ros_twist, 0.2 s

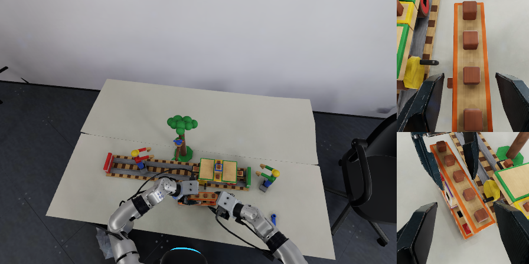R 286 -73 142, 38 75 -54, 92 -39 10, 53. L 310 -4 93, 5 -70 -71, -100 -6 -2, 49. Camera 49 -21 1073, 49 3 -87, 9 -100 1

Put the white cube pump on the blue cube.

right_twist: {linear: {x: 0.023, y: 0.051, z: 0.021}, angular: {x: -0.46, y: 0.18, z: 0.43}}
right_gripper: {position: 0.052}
left_twist: {linear: {x: 0.000, y: 0.053, z: 0.050}, angular: {x: 0.00, y: 0.00, z: 0.00}}
left_gripper: {position: 0.050}
